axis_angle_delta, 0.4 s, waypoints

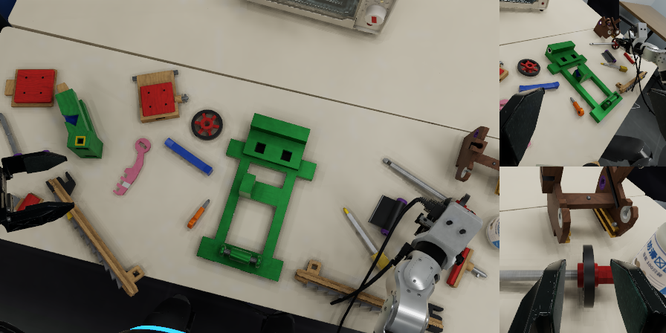R 345 -334 59, 82 -45 -36, -43 -89 14, 33. L 223 226 217, 47 -85 -25, -71 -53 46, 82. Camera 143 -40 808, 25 6 -97, 23 -97 0

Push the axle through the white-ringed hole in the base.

right position: 1.1 -0.4 -0.5; rotation: -0.56 -0.30 0.78 0.8; gripper: 3.2
left position: 0.0 0.0 0.1; rotation: 0.43 0.88 0.21 0.8
